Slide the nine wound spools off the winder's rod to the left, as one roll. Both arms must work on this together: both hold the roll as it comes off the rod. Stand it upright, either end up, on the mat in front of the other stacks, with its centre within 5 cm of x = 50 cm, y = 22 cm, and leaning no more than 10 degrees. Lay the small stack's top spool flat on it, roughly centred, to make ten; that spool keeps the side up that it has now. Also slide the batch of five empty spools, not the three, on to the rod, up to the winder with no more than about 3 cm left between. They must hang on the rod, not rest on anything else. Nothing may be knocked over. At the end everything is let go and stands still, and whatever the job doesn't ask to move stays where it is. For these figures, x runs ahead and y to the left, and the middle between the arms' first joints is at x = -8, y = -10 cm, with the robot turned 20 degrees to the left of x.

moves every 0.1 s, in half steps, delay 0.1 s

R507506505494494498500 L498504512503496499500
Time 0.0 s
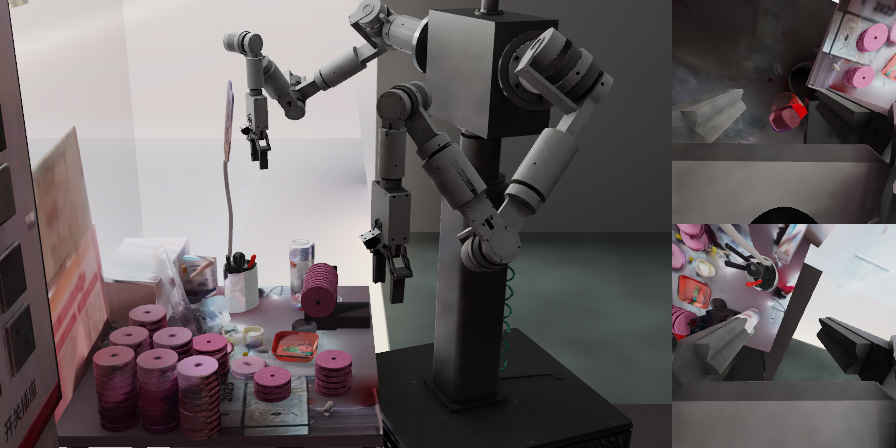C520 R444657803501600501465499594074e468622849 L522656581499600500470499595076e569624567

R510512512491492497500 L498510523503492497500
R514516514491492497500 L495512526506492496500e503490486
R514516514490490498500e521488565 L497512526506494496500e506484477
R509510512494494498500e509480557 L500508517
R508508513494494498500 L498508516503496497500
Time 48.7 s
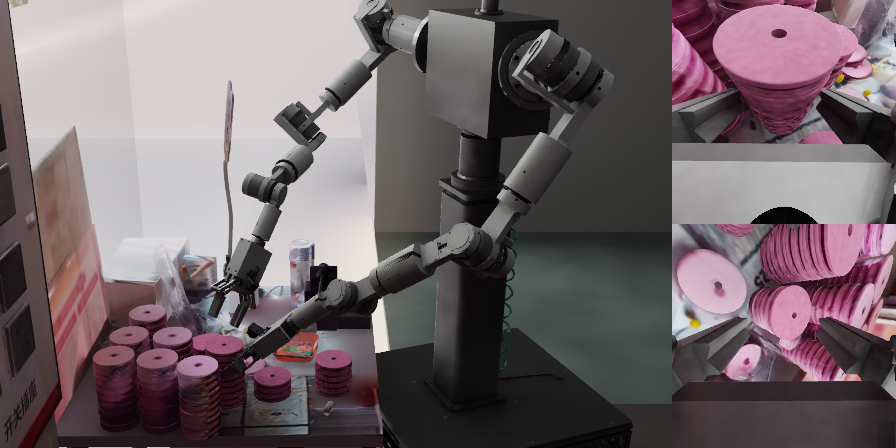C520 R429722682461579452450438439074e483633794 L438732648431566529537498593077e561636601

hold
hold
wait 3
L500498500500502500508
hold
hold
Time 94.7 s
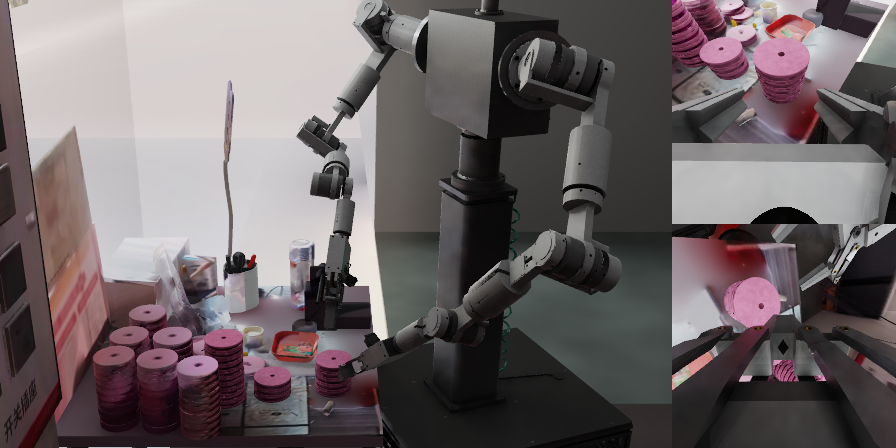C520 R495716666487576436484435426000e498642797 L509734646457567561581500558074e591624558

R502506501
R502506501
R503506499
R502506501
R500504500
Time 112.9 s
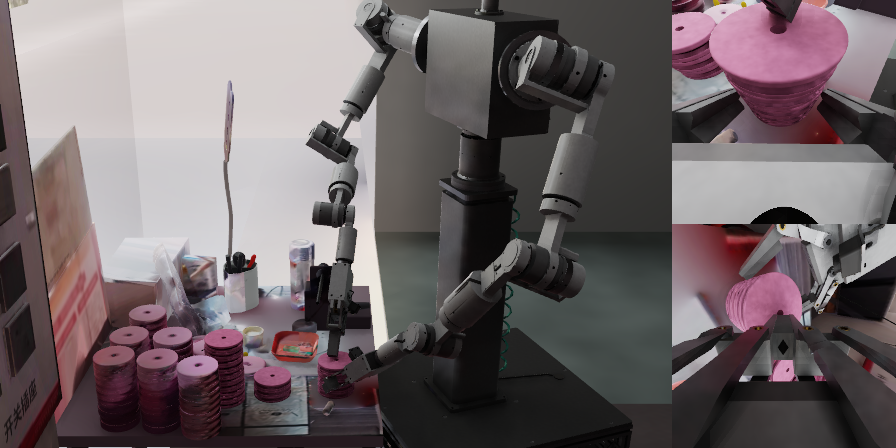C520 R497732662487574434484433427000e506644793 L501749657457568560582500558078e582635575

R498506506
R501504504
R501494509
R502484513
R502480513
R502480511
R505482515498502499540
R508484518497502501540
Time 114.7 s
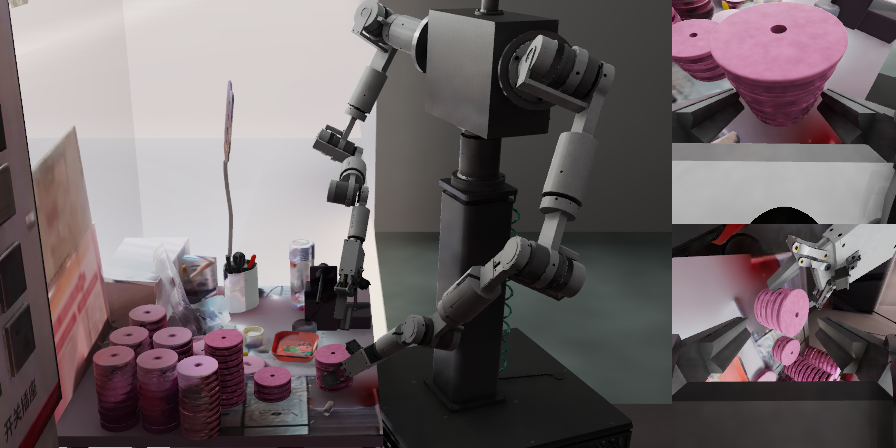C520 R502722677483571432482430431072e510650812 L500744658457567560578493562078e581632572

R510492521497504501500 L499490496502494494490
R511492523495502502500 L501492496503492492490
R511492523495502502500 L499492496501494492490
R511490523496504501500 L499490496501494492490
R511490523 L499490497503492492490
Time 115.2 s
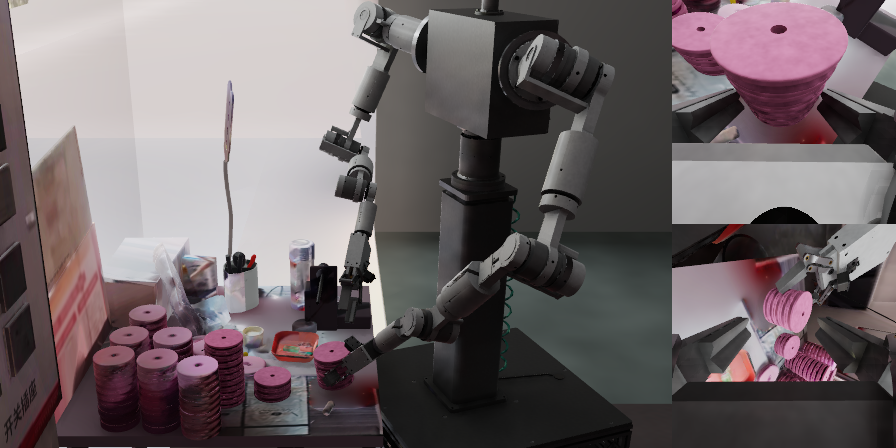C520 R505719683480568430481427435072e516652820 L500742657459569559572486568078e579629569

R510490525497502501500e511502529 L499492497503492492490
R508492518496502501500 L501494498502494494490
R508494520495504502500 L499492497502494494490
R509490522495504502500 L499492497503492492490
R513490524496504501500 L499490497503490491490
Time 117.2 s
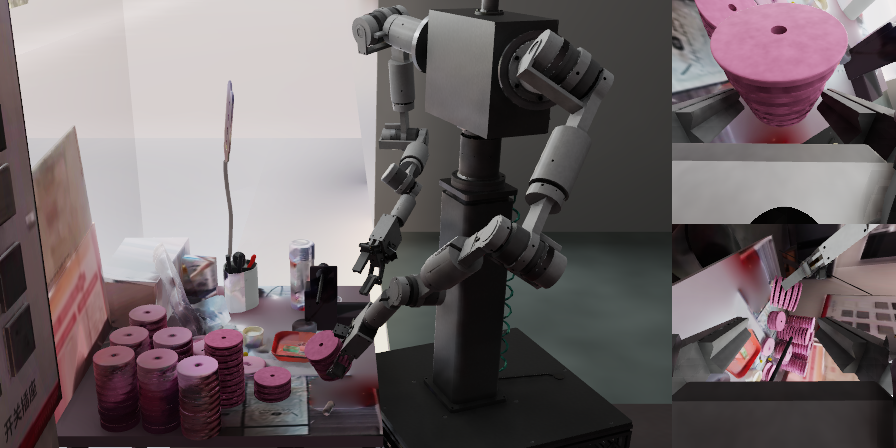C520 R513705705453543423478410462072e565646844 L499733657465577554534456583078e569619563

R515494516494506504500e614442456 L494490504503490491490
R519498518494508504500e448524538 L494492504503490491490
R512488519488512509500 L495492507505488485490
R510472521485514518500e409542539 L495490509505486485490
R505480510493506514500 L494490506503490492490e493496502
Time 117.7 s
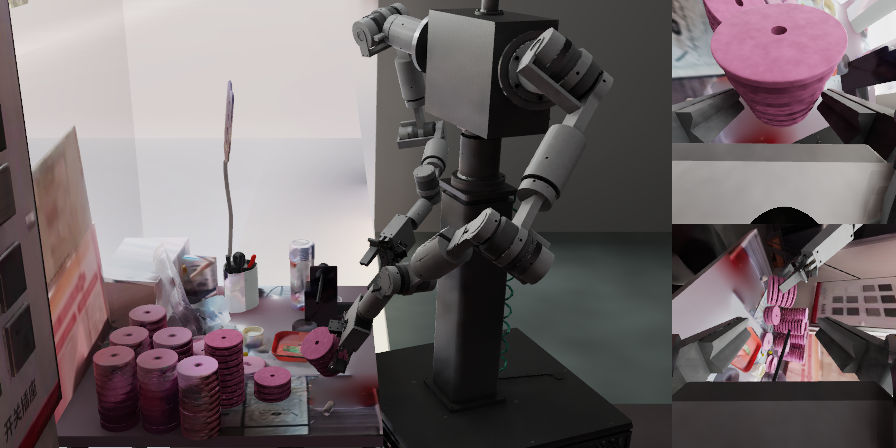C520 R517703710444534425477406474072e576641843 L497730659468578554518450584078e564616564

R499496504 L496490505505488487490
L493486508508480479490
L488482510509476476490e476488508
L490486509507476475490
L491486512507476475490
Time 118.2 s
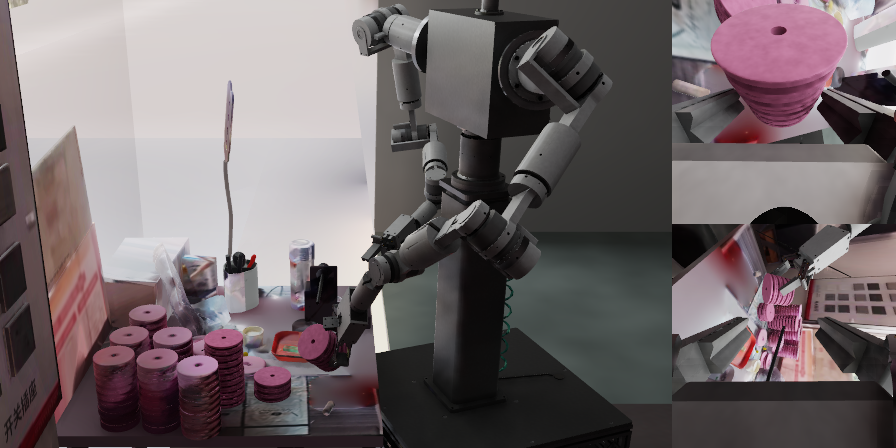C520 R518702710441531425481405476072e571643845 L496727660473580553497444583078e559613565

Re487506502 L491486512508476477490
Re486506503 L490484511508476477490
L492486510509478476490e473482509
L490482511509476476490
L490482511508476477490
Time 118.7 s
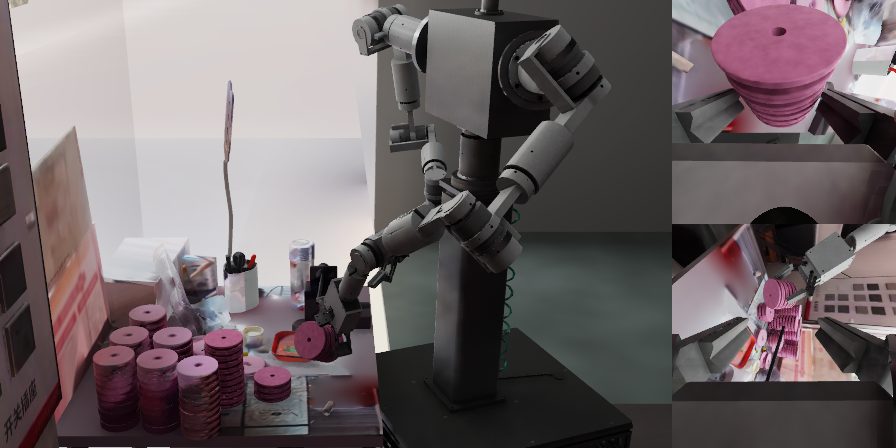C520 R518702710441530425481405476072e570644845 L493723663480581555463442572078e553610567

L491486512509476476490
L493486512509476476490
L491484512509476476490
L492486510507478475490
Re487506502 L491484512507478475490
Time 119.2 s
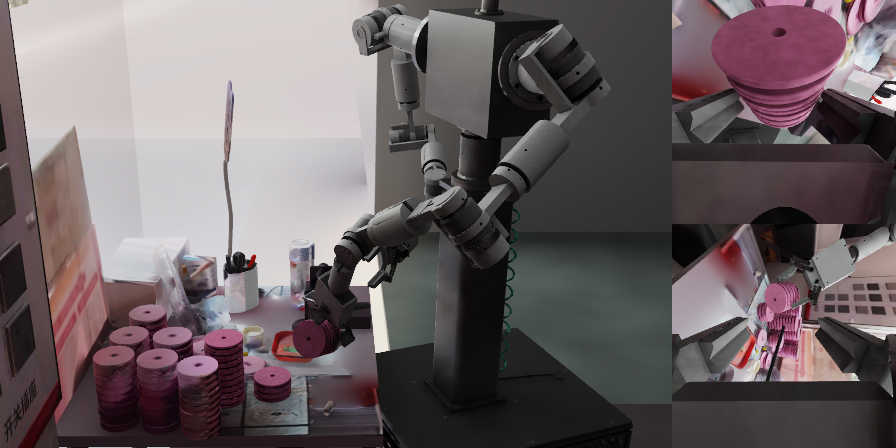C520 R518702710441531425481405476072e569644845 L492719666486581557435449556078e549609570

Re484506503 L491482514509476476490
L491482514508478477490
L493482514508480479490
L493486512505486487490
L494490511505486487490
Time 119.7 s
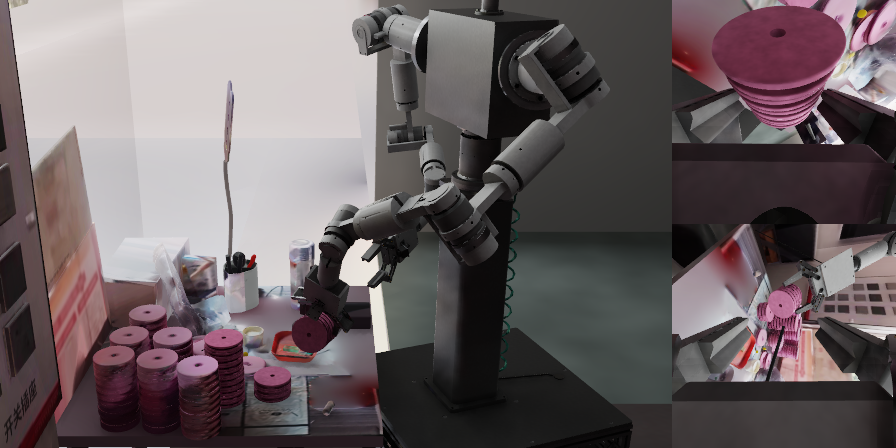C520 R518702710441530425481405476072e568645845 L489715669491579561416462538078e546608573

L493488512506482483490
L496490511505486485490
L496492511505486485490e501510509
L498492512506484483490
Re487504502 L498494510505486485490
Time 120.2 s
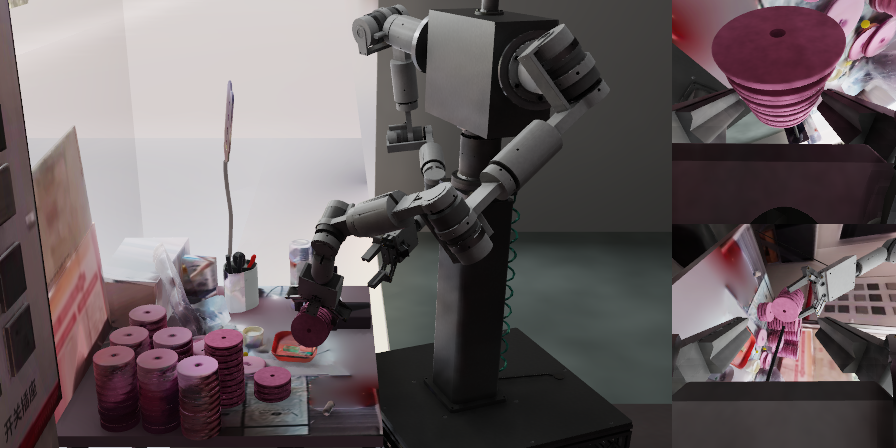C520 R518702710441531425481405476072e567645846 L487712672493577564406473523078e545609575

Re487506502 L498494510505488487490
L500496511504488489490
L500496511504488489490
L500498506503492492490
L500498506501496496490
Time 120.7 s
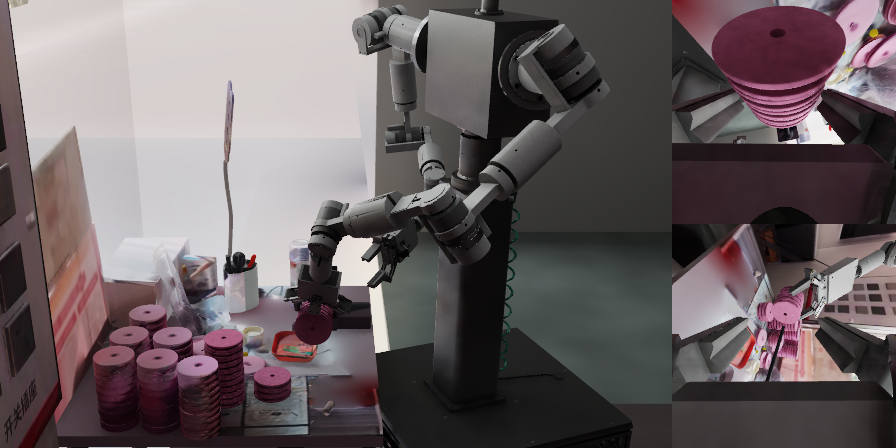C520 R518702710441530425481405476072e566645846 L487711675495575566402484511078e545609576

L500498506501498496490
L500498506
L500500506501498498490
L500500506501496498490
L500498506
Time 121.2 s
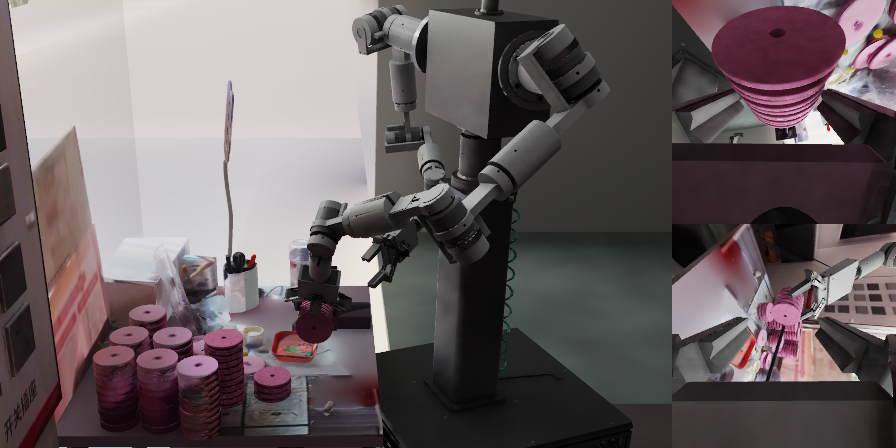C520 R518702710441531425481405476072e566645846 L488711676496574567401487508078e544610577

Re487504502 L501500504501500498490
Re487506502 L501500504501498496490
L502500505
L501498504
L501498504501498498490
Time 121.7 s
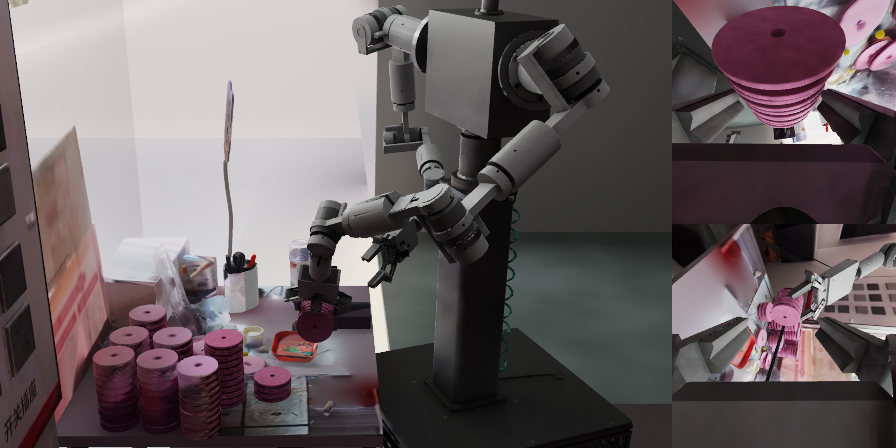C520 R518702710441530425481405476072e564646846 L487711677496574567401488506078e544610578

L501500504
L501500504499498497490
L500500506
L498498506
hold
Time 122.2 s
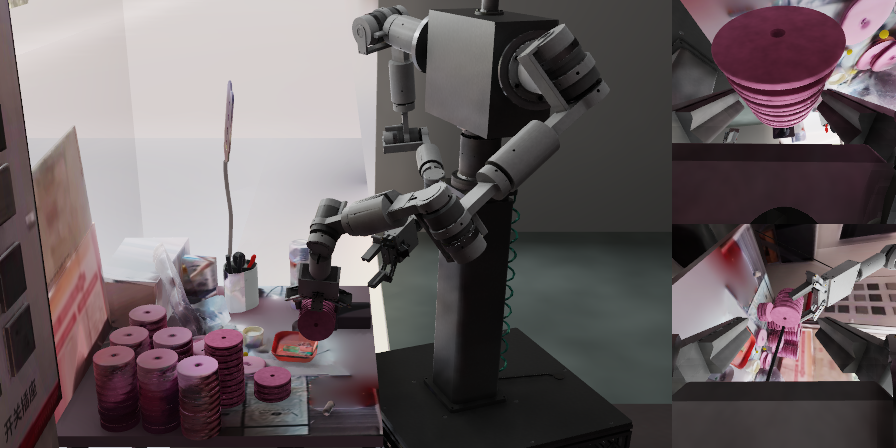C520 R518702710441531425481405476072e564646846 L488710679496574567401491505078e543610579

hold
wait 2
L499502502
L499502504501502503490
L498502506501504504490
L496502505
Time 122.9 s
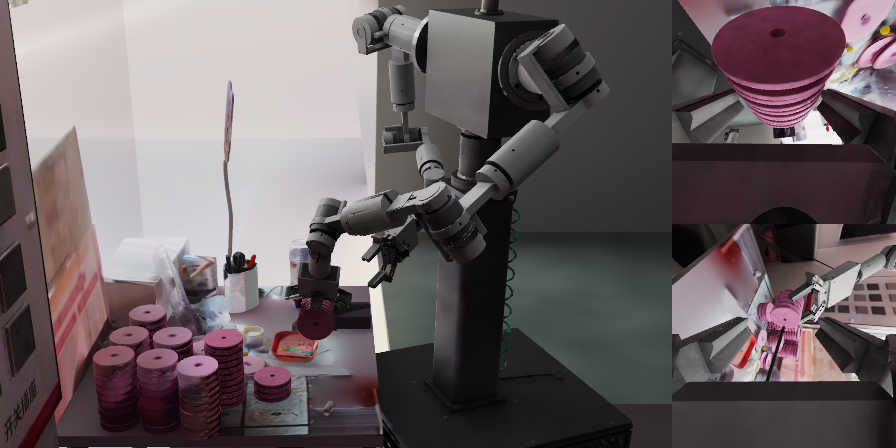C520 R518702710441531425481405476072e564646846 L488710680496574567401489506078e543610579

L498502506499502502490
L499500504
L499498504
L499498504
L501498504
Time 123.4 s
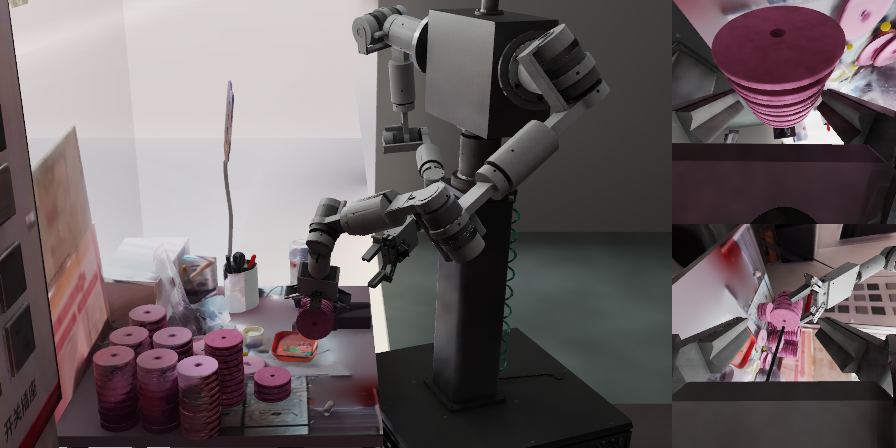C520 R518702710441531425481405476072e564646846 L487710681496574567401488507078e543610580

L501500504
L499500504
L499498504
L501498504
L501498504
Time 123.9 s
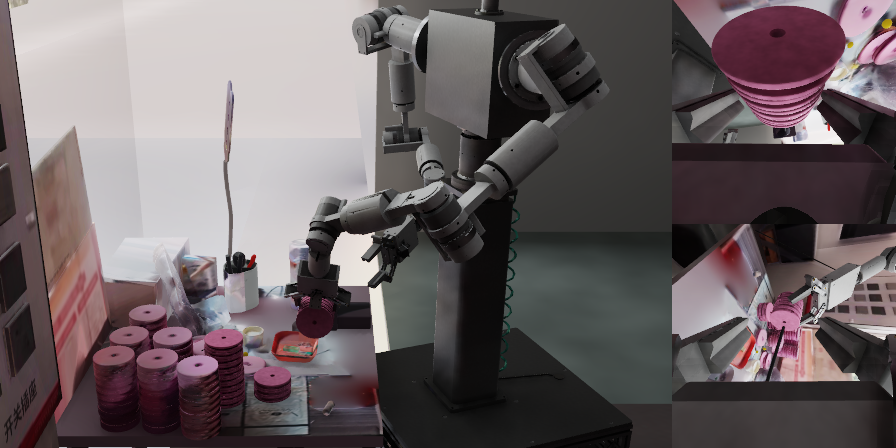C520 R518702710441531425481405476072e564646846 L487710681496574567401488507078e542610580

L499498504
L499498504
hold
hold
hold
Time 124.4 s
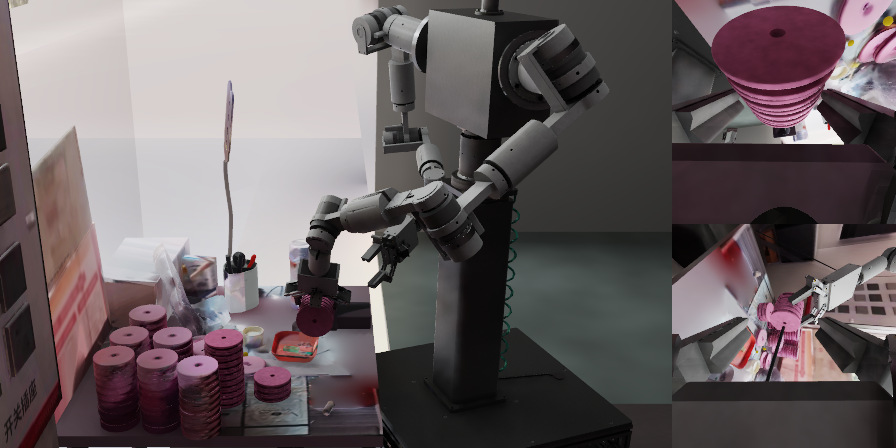C520 R518702710441531425481405476072e564646846 L487710682496574567401488507078e542610581

hold
L499500502
L501500504
L499498504
L499498504
hold
L501500503
L501500504
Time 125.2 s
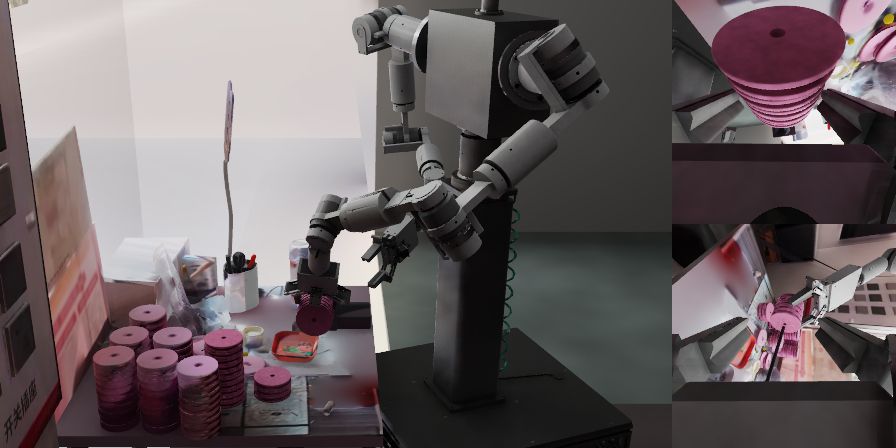C520 R518702710441531425481405476072e564646846 L487709683496574567401488507078e542610581

L500498506
L500500506
L501500504
L501500504
L499500504
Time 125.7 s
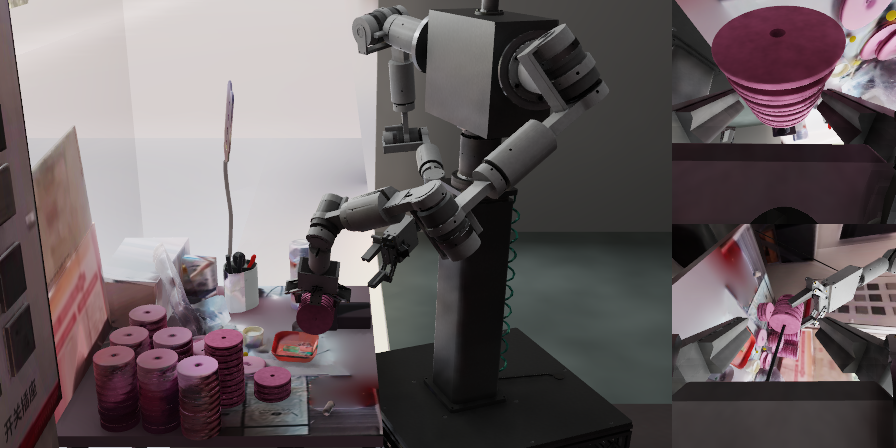C520 R518702710441531425481405476072e564646846 L487709685496574567401488507078e541610582

L501500504
L501500504
L501500504
L500500506
L500500506
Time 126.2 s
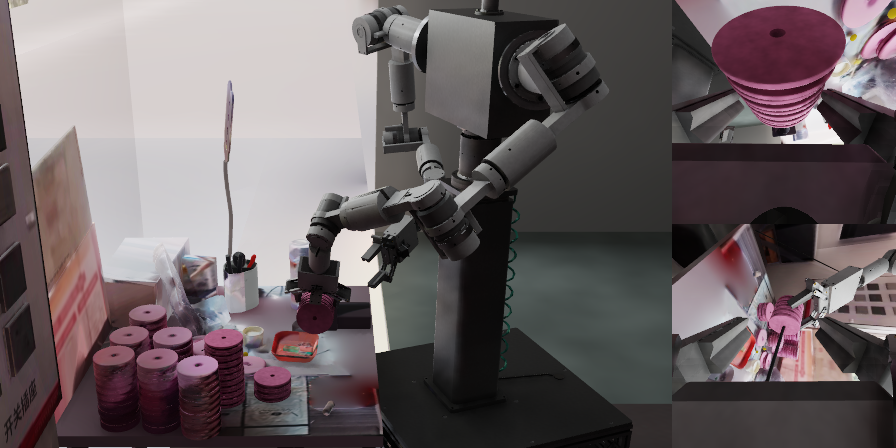C520 R518702710441531425481405476072e564646846 L487709685496574567401488507078e541610582

L500500506
hold
hold
L499500504
L500500506
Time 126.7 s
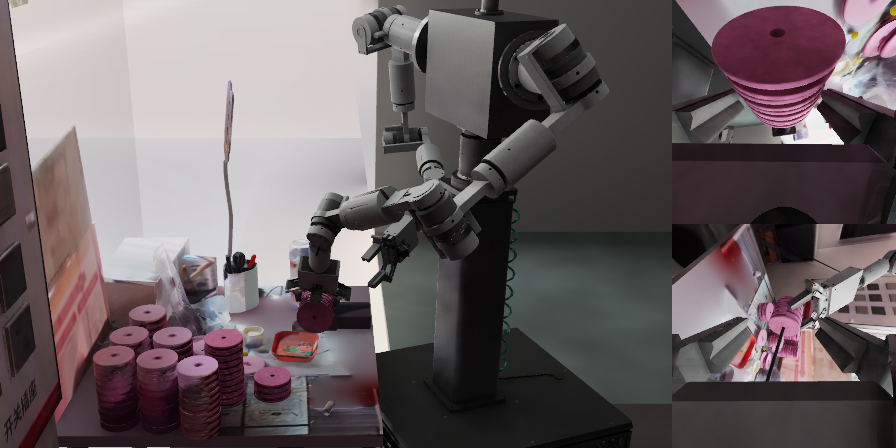C520 R518702710441531425481405476072e564646846 L487709687496574567401488507078e541610583

hold
L499500502
L501500504
L501500504
L499500504
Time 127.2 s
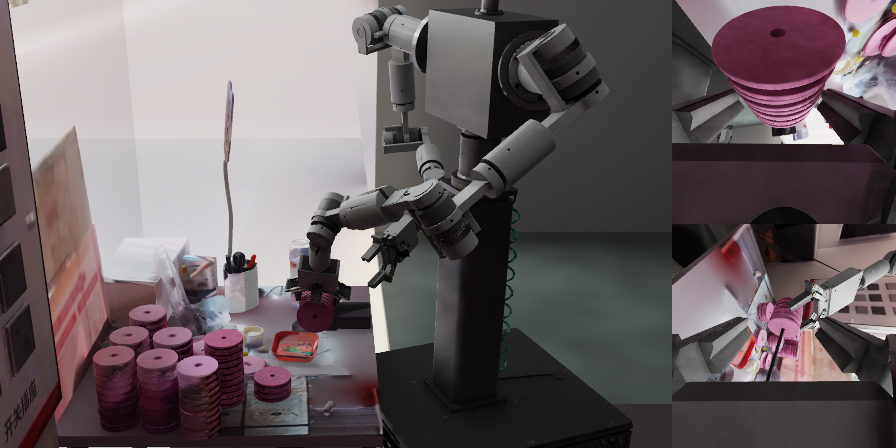C520 R518702710441531425481405476072e564646846 L487709688496574567401488507078e540610584

L500500506
L501500504
L501500503
L501500504
L501500504
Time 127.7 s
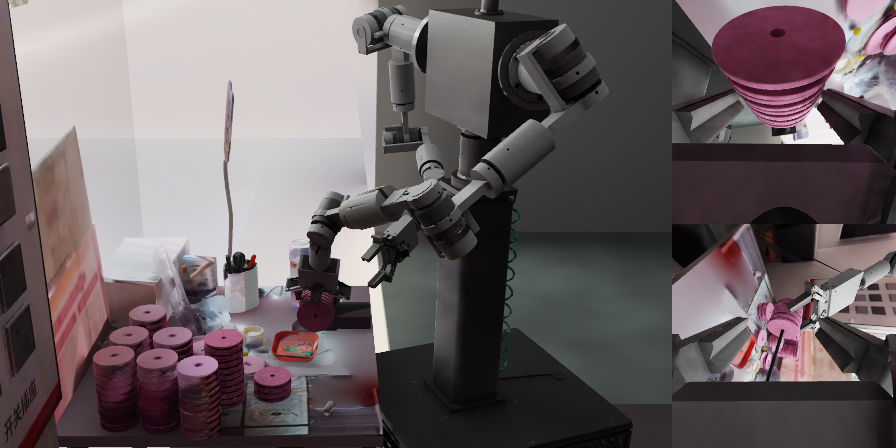C520 R518702710441531425481405476072e564646846 L488709689496574567401488507078e540610584

L500500506
L501500504
L501500504
L499500504
L500500506
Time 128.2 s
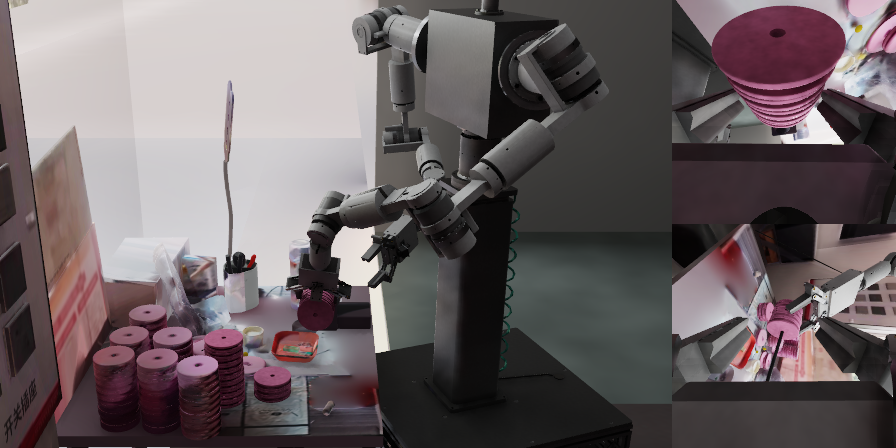C520 R518702710441531425481405476072e564646846 L488709690496574567401488507078e540610585

L500500506
L501500504
L501500504
L501500504
hold
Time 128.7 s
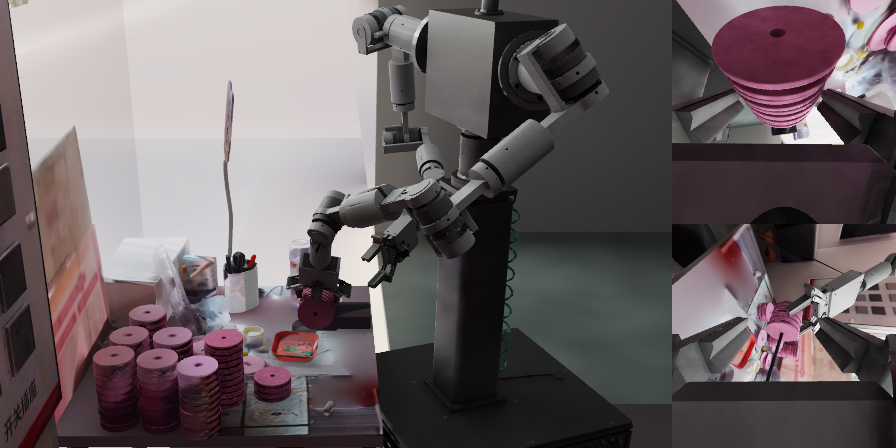C520 R518702710441531425481405476072e564646846 L488709691496574567401488507078e539610586

hold
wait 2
L500500513
L500500523
L501500522
L503498522
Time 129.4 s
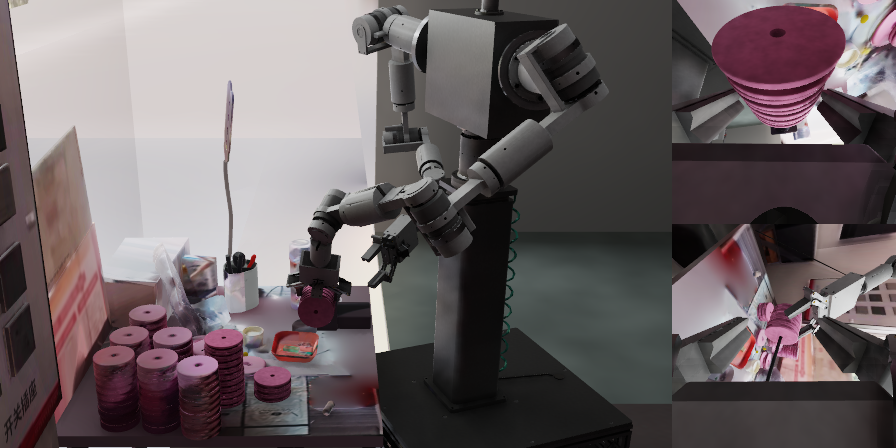C520 R518702710441531425481405476072e564646846 L488709694496574567401489507078e538610588

L501500526
L501500522
L502500524
L501500528
L500498523
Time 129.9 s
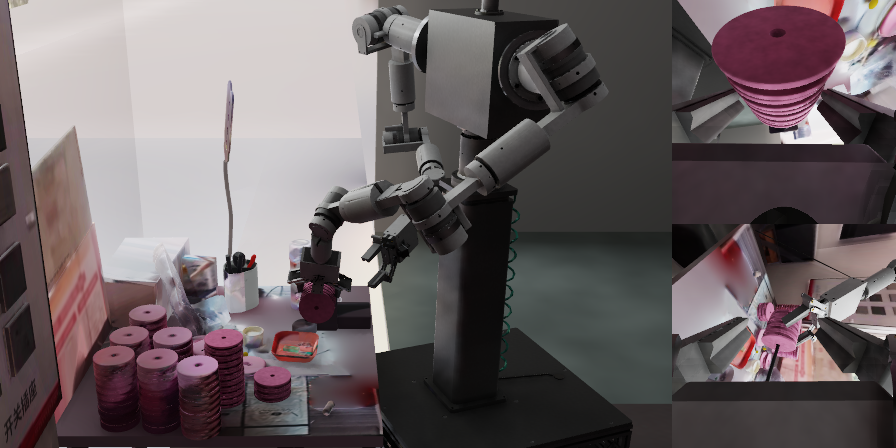C520 R518702710441531425481405476072e564646846 L488709701496574567401489507078e537610592

L501500522
L501500526
L501500522
L501500522
L501500526
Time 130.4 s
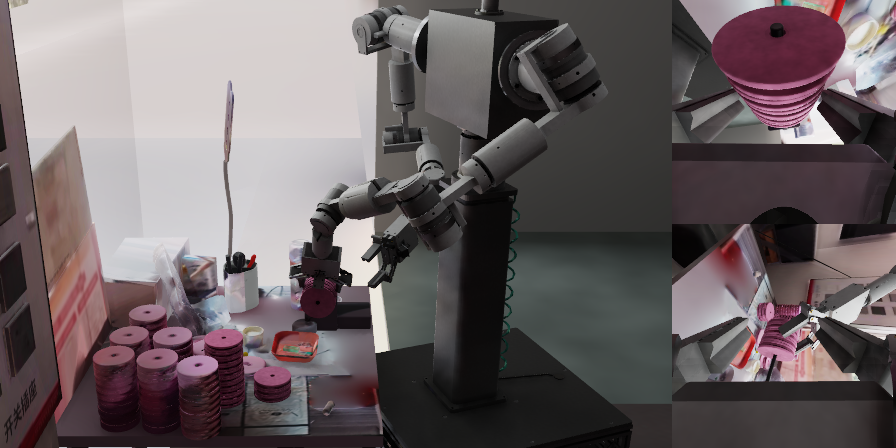C520 R518702710441531425481405476072e564646846 L489709707497574567401489507078e535610596

L502500524
L500498523
L501498526
L501500522e502510518
L501500520e505512517
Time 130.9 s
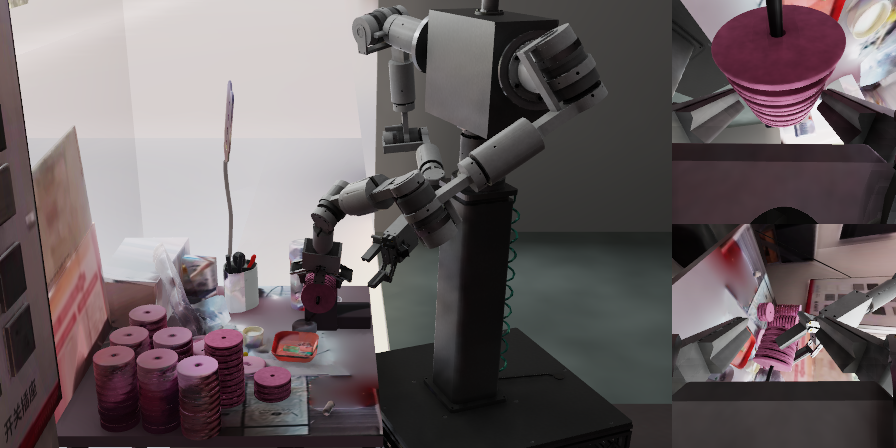C520 R518702710441531425481405476072e564646846 L489709713497574567401489508078e534610601

L503500520
L502500518
L499500515
L499500515
L501500515
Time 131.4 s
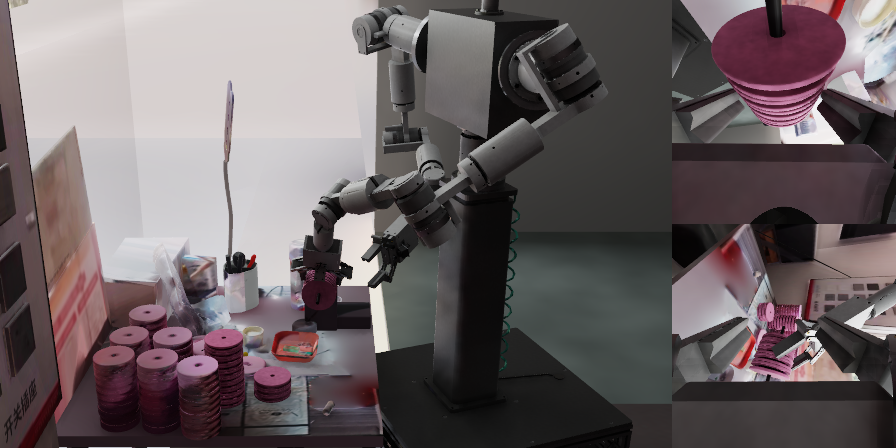C520 R518702710441531425481405476072e564646846 L489709717496574567401489507078e534612604

L502500513
L500500511
L500500511
L501500509
L500500506
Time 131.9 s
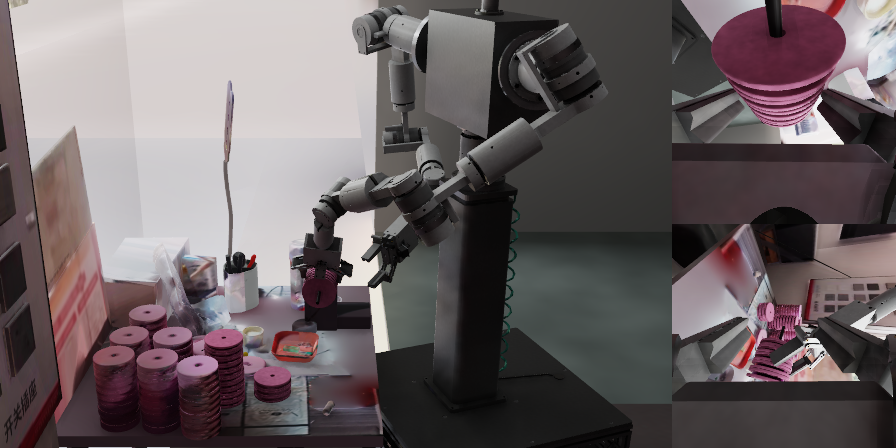C520 R518702710441531425481405476072e564646846 L489709721497574567401489507078e533612607

L500500506
L502500507
L500500506
L500500506
L501500504
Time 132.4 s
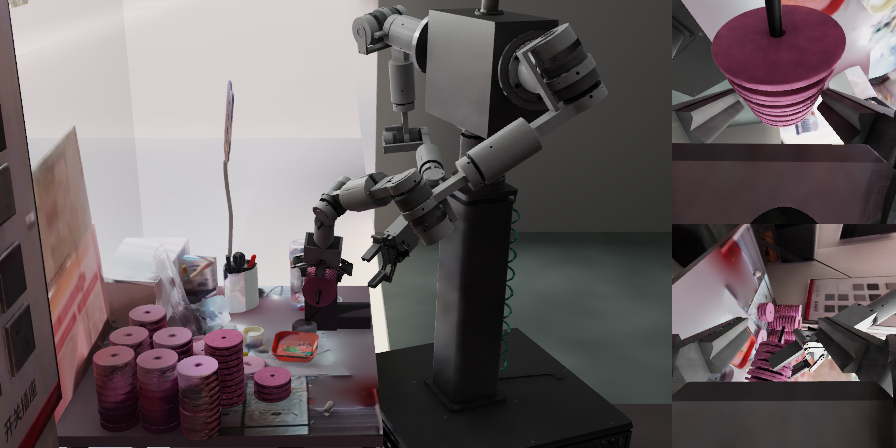C520 R518702710441531425481405476072e564646846 L489709722497574567401489507078e533612609

L501500504
L501500504
L501500504
L501500504
L501500504
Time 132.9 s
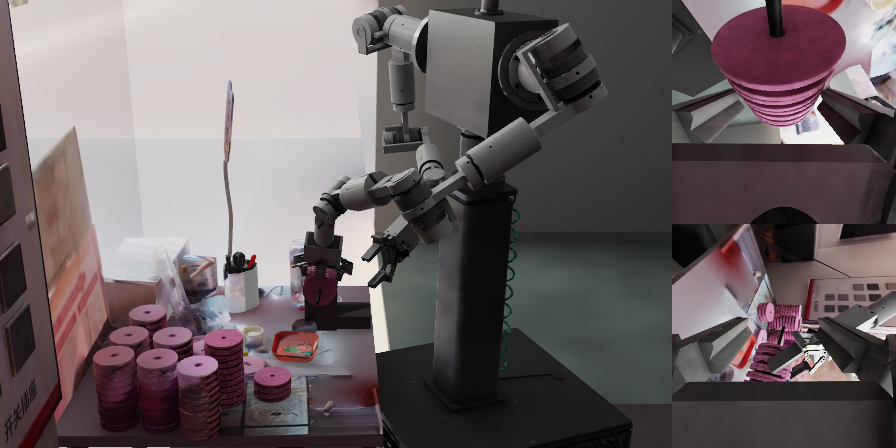C520 R518702710441531425481405476072e564646846 L490709724497574567401489507078e533612610

L500500506
L500500506
L501500504
L501500503
hold
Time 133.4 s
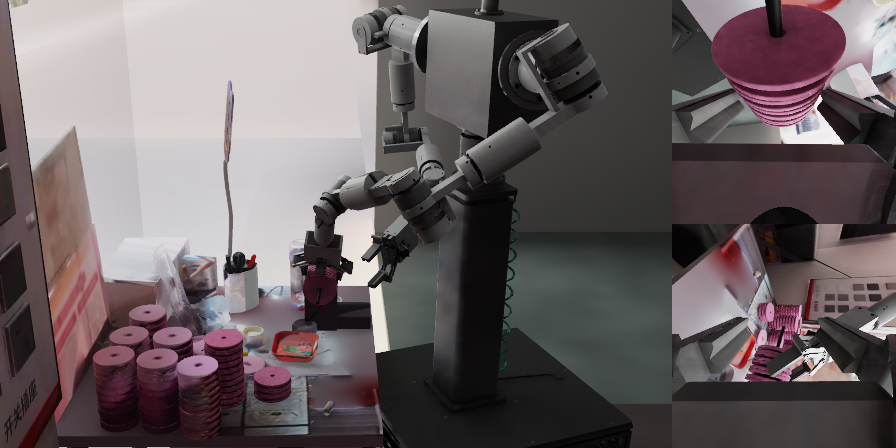C520 R518702710441531425481405476072e564646846 L490709725497574567401489507078e533612611

hold
hold
hold
L500500500500500500507
hold
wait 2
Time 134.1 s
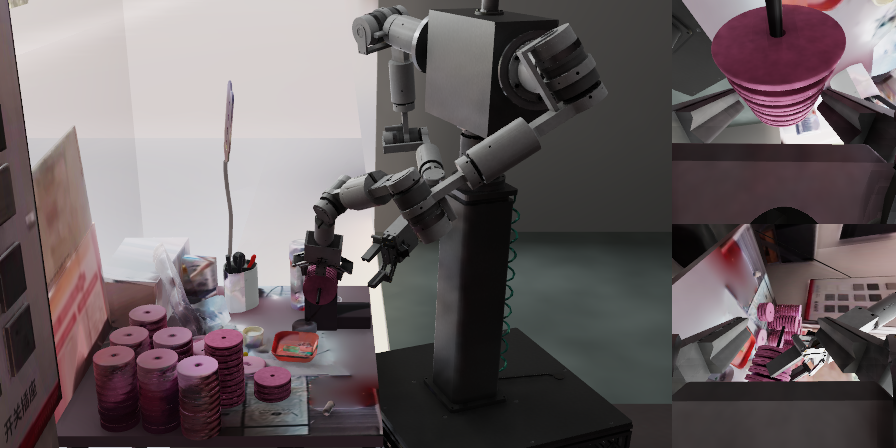C520 R518702710441531425481405476072e564646846 L490709725496574567401489507078e533612611

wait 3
L500494500
L500486500
L500480500
L502478501
L498462482
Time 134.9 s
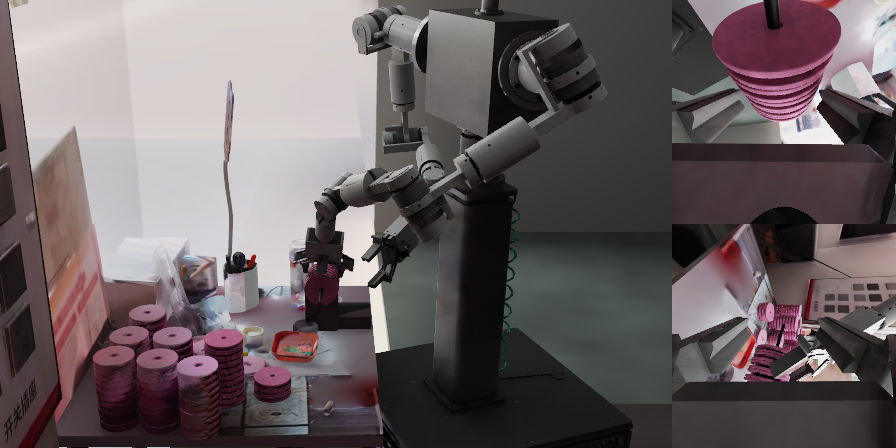C520 R518702710441530425481405476072e564646846 L490706725497574567401489507076e532610609

L501452462
L499446451
L500500500
L500500500
L507488492
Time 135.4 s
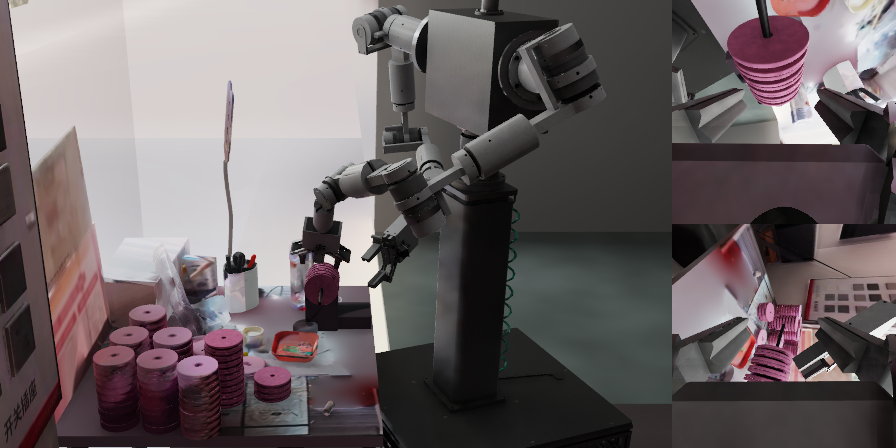C520 R518702710441530425481405476072e564646846 L488699720495574567401487507074e530605602

L496492492
L499482485
L501466468
L501452458
L501444451
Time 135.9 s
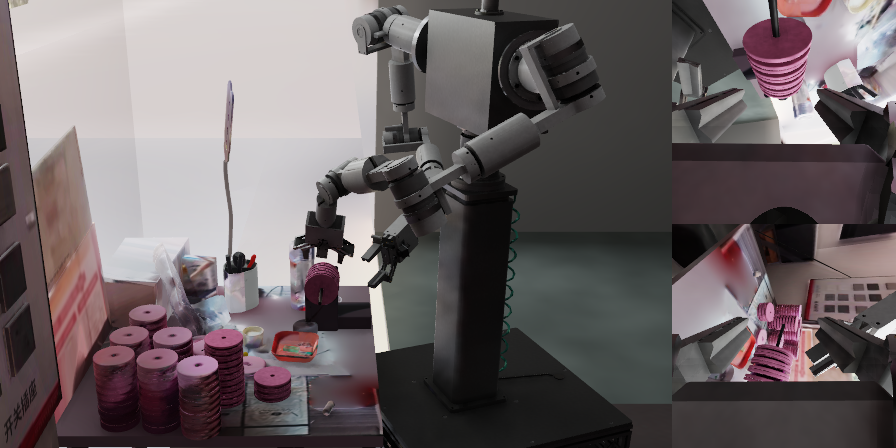C520 R518702710441530425481405476072e564646846 L491692716496574568401488507074e530601596

L498466470
L497492490
hold
hold
hold
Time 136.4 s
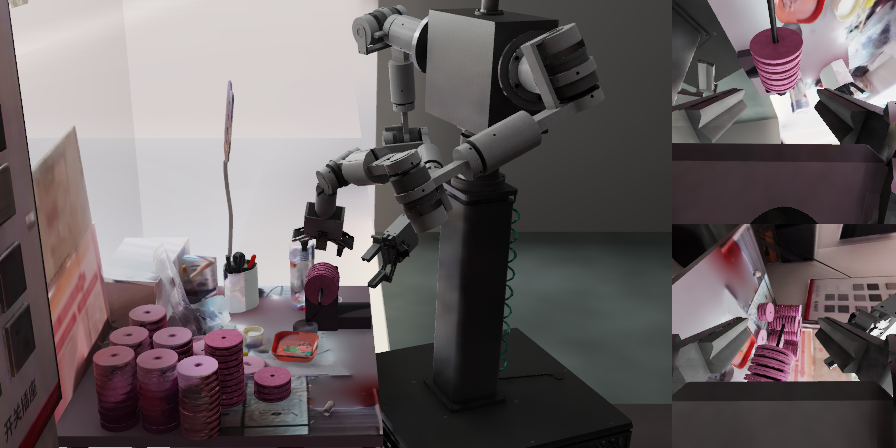C520 R518702710441530425481405476072e564646846 L490686710496574568401488507074e530597589

hold
hold
hold
hold
hold
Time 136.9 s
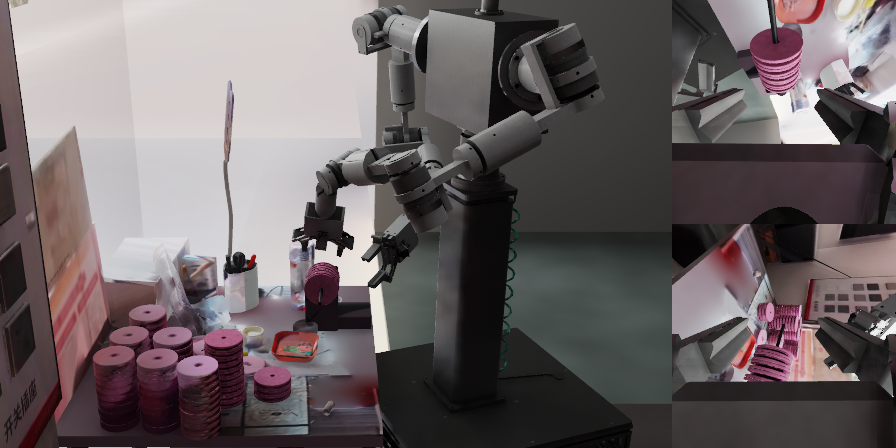C520 R518702710441530425481405476072e564646846 L490686710496574568401488507074e530597589

hold
hold
hold
hold
hold
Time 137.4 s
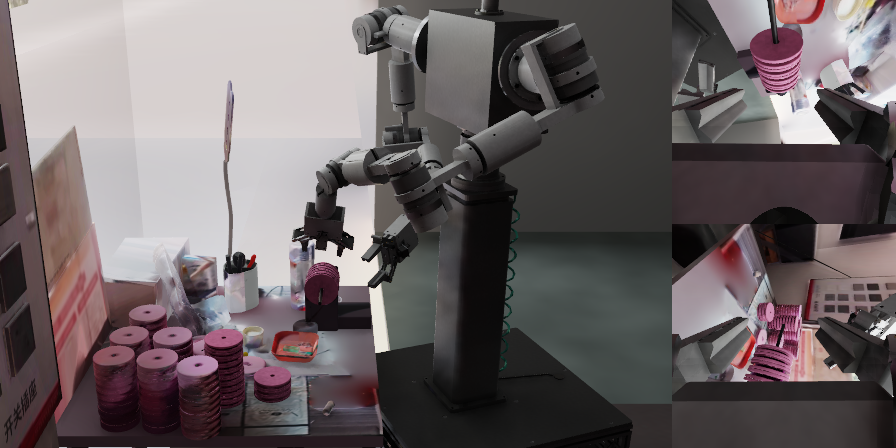C520 R518702710441530425481405476072e564646846 L490686710496574568401488507074e530597589

done
